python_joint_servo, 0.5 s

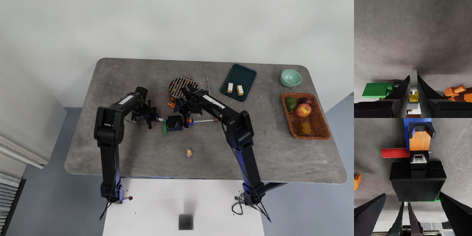R joints 32 131 109 -48 -29 123, 391 44 52, -4 52 -85, -100 -8 0, 87. L joints -11 121 84 -42 29 -108, 401 137 21, 4 -50 -87, 100 8 0, 9. Camera -126 47 979, 49 -1 -87, 1 -100 2
right.servo_j([0.551, 2.293, 1.907, -0.834, -0.515, 2.150])
right.gripper.move(0.087)
left.servo_j([-0.194, 2.114, 1.468, -0.733, 0.515, -1.892])
left.gripper.move(0.009)

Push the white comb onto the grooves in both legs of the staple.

right.servo_j([0.584, 2.336, 1.911, -0.812, -0.490, 2.144])
right.gripper.move(0.088)
left.gripper.move(0.000)
